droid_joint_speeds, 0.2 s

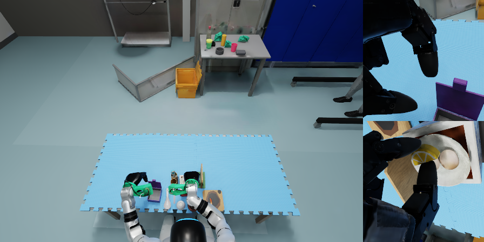R joints -45 -4 45 12 -84 54 52, 334 -12 137, -5 -2 -100, 97 22 -6, 18, tips -2 71 132, -3 98 132, -43 38 56. L joints -23 35 22 3 43 -6 -54, 323 245 182, 2 -20 -98, -97 23 -6, 32, tips 10 -67 133, 8 -103 134, -38 -38 66. Camera -45 6 1182, 64 2 -77, -1 -100 -3

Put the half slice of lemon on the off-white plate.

[0.01, -0.01, -0.02, -0.02, 0.04, -0.03, -0.03, 1.00, 0.000, 0.000, 0.000, 0.000, 0.000, 0.000, 0.000, 0.000, 0.000, 0.01, 0.00, 0.00, 0.00, -0.01, 0.00, 0.00, 0.63, 0.000, 0.000, 0.000, 0.000, 0.000, 0.000, 0.000, 0.000, 0.000]
